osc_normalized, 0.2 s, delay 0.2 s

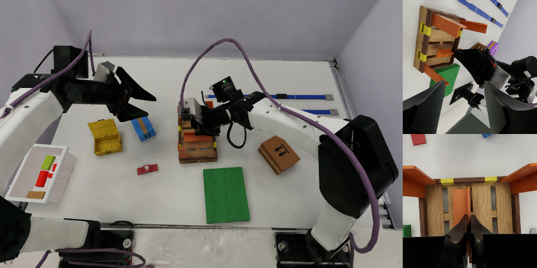R 330 27 89, 1 75 -66, 100 5 8, 3. L 349 167 216, 42 -65 -64, 37 -52 77, 52. Camera 9 3 706, 45 1 -89, 2 -100 -1

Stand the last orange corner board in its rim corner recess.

[0.027, -0.051, 0.212, 0.068, -0.286, -0.216, 1.00, 0.105, -0.109, -0.006, -0.094, 0.200, -0.022, -0.09]
